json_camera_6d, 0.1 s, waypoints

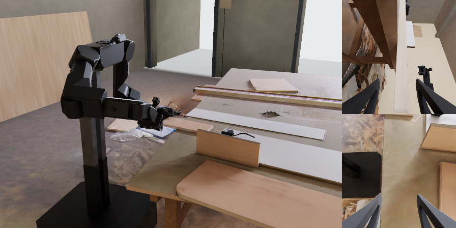R -69 64 1610, 26 47 84, 92 14 -37, 54. L 9 36 2304, 44 32 -84, 3 -94 -35, 54. Camera 829, 0 -94 -34
{"right": {"position": [-0.069, 0.064, 1.610], "rotation": [0.291, -0.870, 0.398, 0.920, 0.141, -0.366], "gripper": 0.054}, "left": {"position": [0.009, 0.036, 2.304], "rotation": [0.897, -0.131, 0.423, 0.028, -0.937, -0.349], "gripper": 0.054}}

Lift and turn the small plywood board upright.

{"right": {"position": [-0.070, 0.064, 1.611], "rotation": [0.287, -0.873, 0.395, 0.919, 0.134, -0.371], "gripper": 0.055}, "left": {"position": [0.017, 0.039, 2.285], "rotation": [0.901, -0.149, 0.407, 0.011, -0.931, -0.365], "gripper": 0.055}}
